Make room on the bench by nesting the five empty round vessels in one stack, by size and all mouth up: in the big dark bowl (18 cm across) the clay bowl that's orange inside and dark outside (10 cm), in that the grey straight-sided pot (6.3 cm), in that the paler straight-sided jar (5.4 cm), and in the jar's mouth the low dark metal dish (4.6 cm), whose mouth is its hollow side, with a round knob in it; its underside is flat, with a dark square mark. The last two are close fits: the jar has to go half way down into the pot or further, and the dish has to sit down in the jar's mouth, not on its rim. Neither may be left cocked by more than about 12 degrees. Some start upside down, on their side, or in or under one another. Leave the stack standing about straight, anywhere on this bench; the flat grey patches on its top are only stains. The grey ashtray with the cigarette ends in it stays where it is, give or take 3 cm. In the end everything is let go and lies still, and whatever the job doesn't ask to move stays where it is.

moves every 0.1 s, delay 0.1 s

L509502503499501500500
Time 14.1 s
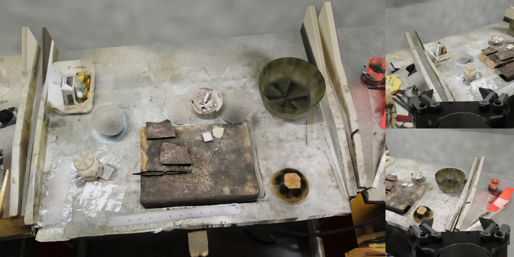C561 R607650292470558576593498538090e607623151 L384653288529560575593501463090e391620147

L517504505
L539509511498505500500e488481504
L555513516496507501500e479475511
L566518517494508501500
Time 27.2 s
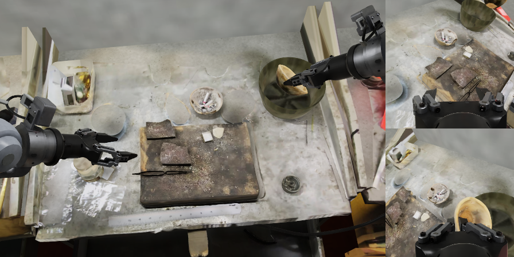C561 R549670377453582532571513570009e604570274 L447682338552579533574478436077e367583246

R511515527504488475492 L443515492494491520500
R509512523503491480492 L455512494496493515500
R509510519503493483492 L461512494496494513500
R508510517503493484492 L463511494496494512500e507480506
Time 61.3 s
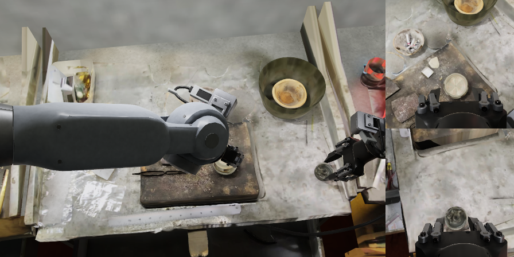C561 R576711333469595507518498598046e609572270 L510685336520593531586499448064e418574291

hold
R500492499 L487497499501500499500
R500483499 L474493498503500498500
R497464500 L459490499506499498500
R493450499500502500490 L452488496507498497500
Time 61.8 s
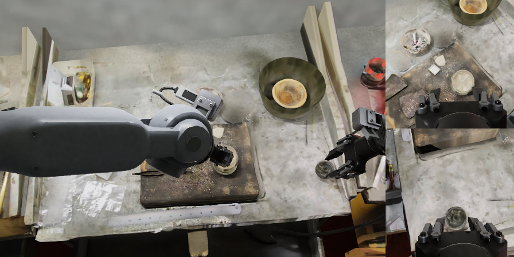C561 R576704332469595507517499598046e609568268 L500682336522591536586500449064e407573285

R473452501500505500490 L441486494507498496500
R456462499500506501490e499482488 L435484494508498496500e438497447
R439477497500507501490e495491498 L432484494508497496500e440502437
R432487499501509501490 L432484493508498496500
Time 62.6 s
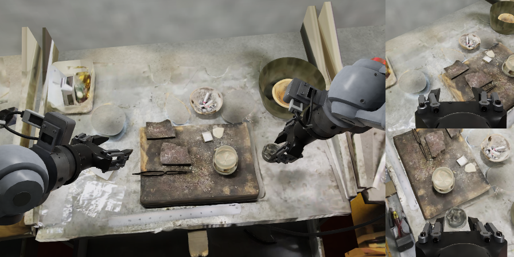C561 R532685336472595515541498591046e600558270 L446669335530576557588500453064e363585235

R457497497500504500490 L458488498506498497500
R470499496499503500490e472488510 L465491498504498497500
R487500498e480488505 L480494501503498498500
L493498502
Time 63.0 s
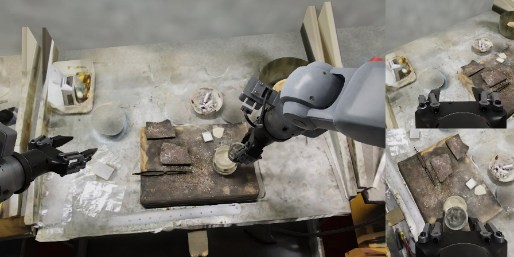C561 R518683335472595516546498589046e592556275 L432665334532571563590499456064e358597216

R503501500
hold
hold
R497503502502500504490
R493505503504500508490
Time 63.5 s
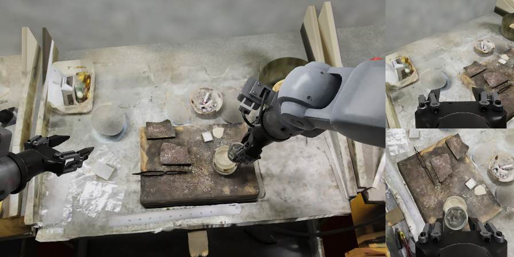C561 R518683336470594518546498589046e592557275 L432665335532571563590499456064e358598215

R488510503505500513490
R483512504507500518490e524525500
R490515501504500512490
R498517497501500504490
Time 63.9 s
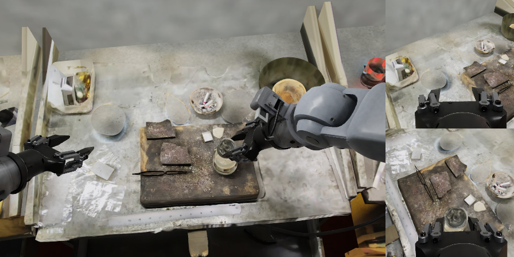C561 R513687338453584526546499589046e598563275 L432665335532571563590499456064e358598215

R500511498499500499490
R503508498497500494490
R501504500496500491490
R498502501495500489490
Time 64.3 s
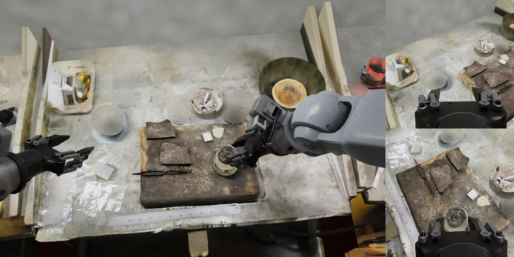C561 R514692337459588523547499588046e594563278 L432665335532571563590499456064e358598215

R497501502495499489490
R496501503496499489490
R498503503498500493490
R497505503
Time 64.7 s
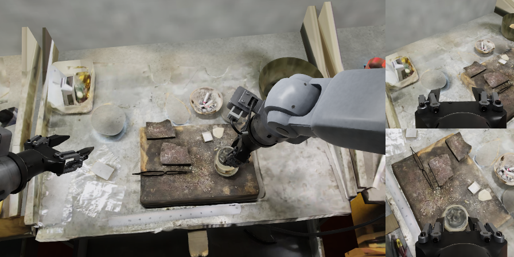C561 R513692338472594517546498589046e585560282 L432665335532571563590499456064e358598215

R500505501e488496503
R499503500e488494502
R502501499
R502499499
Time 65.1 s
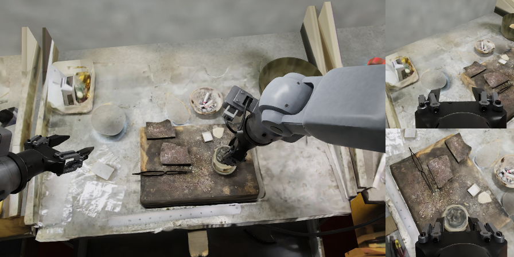C561 R512693338472594517546498589046e581559283 L432665335532571563590499456064e358598215

R502500499
Re495497500
Re495497500
hold
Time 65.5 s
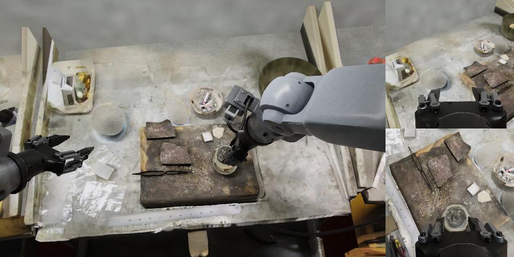C561 R513693338472595517546498589046e581558283 L432665335532571563590499456064e358598215

hold
hold
hold
R499500499500500500536
R499500499500500500536
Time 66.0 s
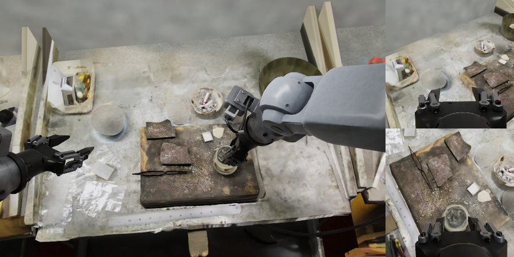C561 R513693338472595517546498589049e580558283 L432665335532571563590499456064e358598215

R500500500500500500531
R500500501500500500513
hold
hold
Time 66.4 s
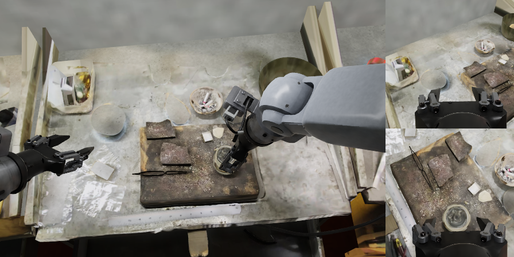C561 R513693338472595516546498589080e580558283 L432665335532571563590499456064e358598215

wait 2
R500509501
R499518501
R499523500
R499523501
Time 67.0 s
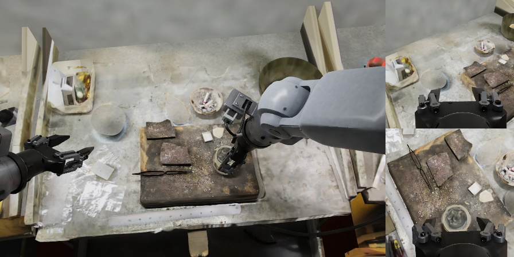C561 R512699338472594516546498589080e579561285 L432665335532571563590499456064e358598215

R500514501500500499460
R501505500500500499460
R501500501500500500460
R501500501500500500460
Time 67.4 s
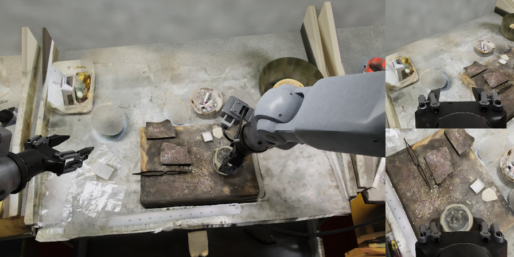C561 R512702338472595516546498589062e578563287 L432665335532571563590499456064e358598215

R501500501500500500460
R501500501500500500460
hold
hold
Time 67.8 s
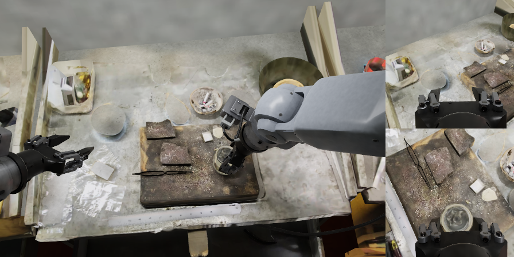C561 R512702339472595516546498589062e578562286 L432665335532571563590499456064e358598215

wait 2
R501491500
R500482500
R504463507
R508450511500502501490
R522457529502504500490
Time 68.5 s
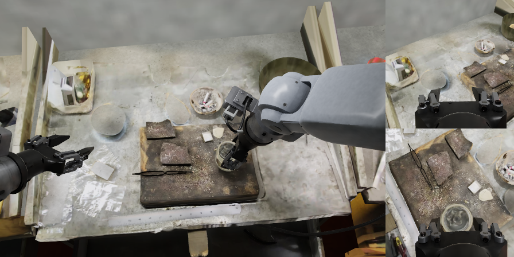C561 R514690340473595515547499588062e580558283 L432665335532571563590499456064e358598215

R534472540502506500490
R547487550501508500490
R550494555501508500490e499509506
R552499556501508500490e495514511
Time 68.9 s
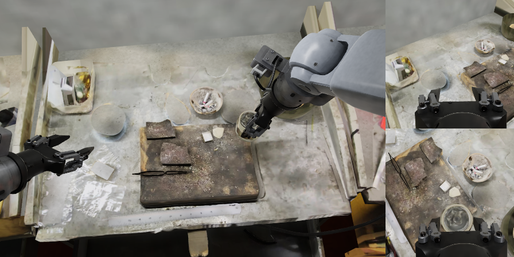C561 R531682357473595518554499584062e583557281 L432665335532571563590499456064e358598215

R552500555501508499490
R552500556501509499490
R551500556501508499490
R545510550502507499490
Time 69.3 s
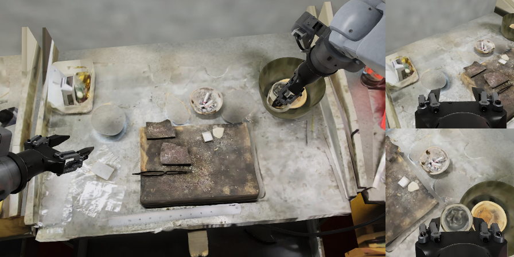C561 R550683375475595520562500579062e582565286 L432665335532571563590499456064e358598215

R539520543502506499490
R522524524500503500490
R510521512
R502511505
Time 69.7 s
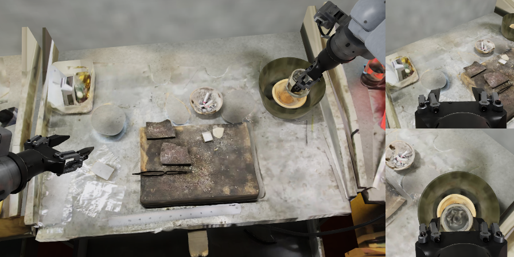C561 R564692388478595522567499574062e580579292 L432665335532571563590499456064e358598215

R499502502
R498498502
R497498502
R497498502
R497498501
R497498501
R497498501
R498498501
R498498501
R498498501
R498498502
R498498502
R498498501
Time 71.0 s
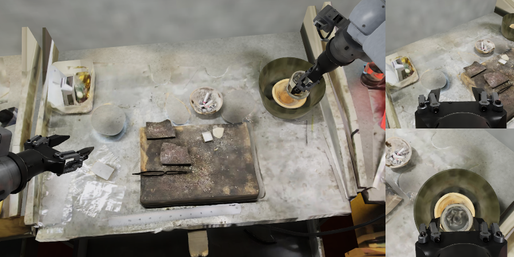C561 R564693388478595522567499574062e579582293 L432665335532571563590499456064e358598215

R498499501
R498499501
R495504503
R491511504
R490520504
R491526504
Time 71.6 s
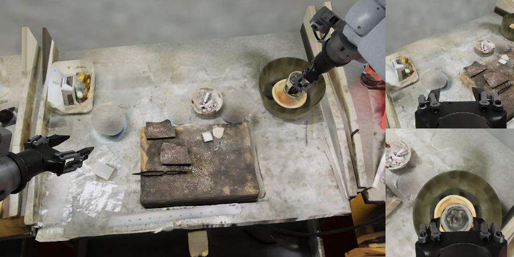C561 R561697389477595522567499574062e578585294 L432665335532571563590499456064e358598215

R495520503
R497512502
R499503503
R499501501
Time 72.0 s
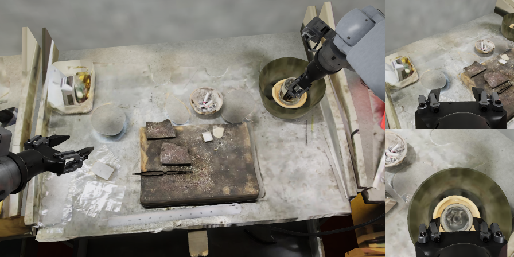C561 R560703390477595522567499574062e577590295 L432665335532571563590499456064e358598215

hold
hold
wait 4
R499500500500501500514
R499500500500501500512
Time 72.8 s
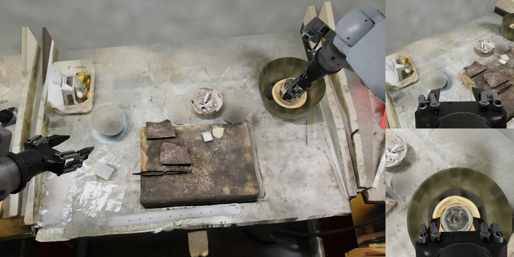C561 R560703390477595522567498574063e577590295 L432665335532571563590499456064e358598215

R500500500500500500510
hold
hold
hold
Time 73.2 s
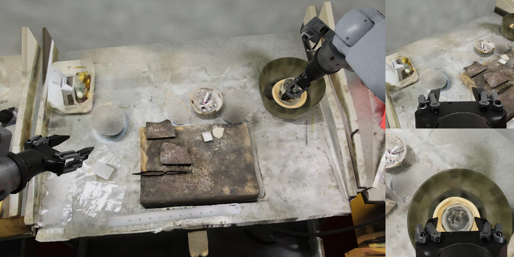C561 R560703391477595523567498574073e577588295 L432665335532571563590499456064e358598215

hold
R501491499
R501481499
R509460494
R518446487
R531448477501500500513
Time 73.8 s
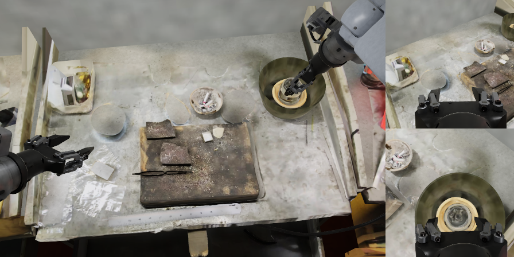C561 R563688388477595523567498574073e581579291 L432665335532571563590499456064e358598215

R537458468500500500513
R531476471499501500513
R518485481499500500507
R507495490
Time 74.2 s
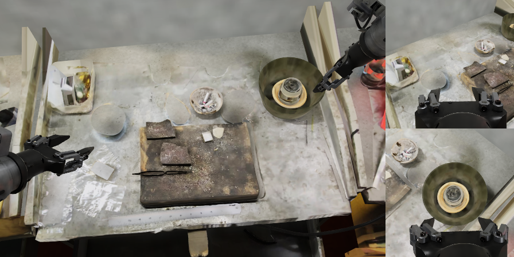C561 R574676377477595523567498574089e589565282 L432665335532571563590499456064e358598215

R503498497
hold
hold
hold
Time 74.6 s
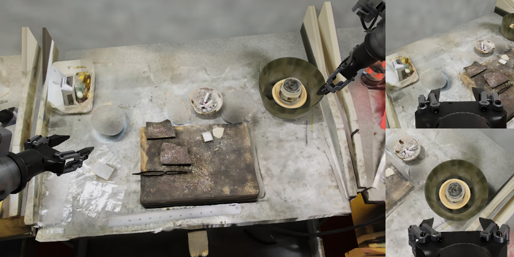C561 R575676377477595522567499574089e590564281 L432665335532571563590499456064e358598215

hold
hold
hold
hold
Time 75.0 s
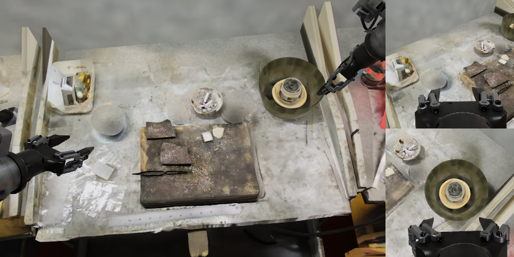C561 R575676377477595522567499574089e590564281 L432665335532571563590499456064e358598215

hold
hold
hold
hold
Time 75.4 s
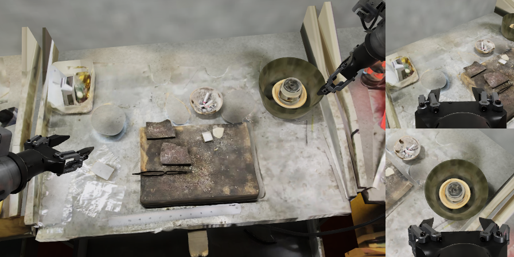C561 R575676377477595522567499574089e590564281 L432665335532571563590499456064e358598215

hold
hold
hold
hold
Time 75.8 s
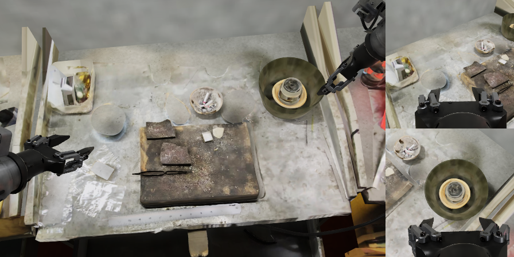C561 R575676377477595522567499574089e590564281 L432665335532571563590499456064e358598215

done
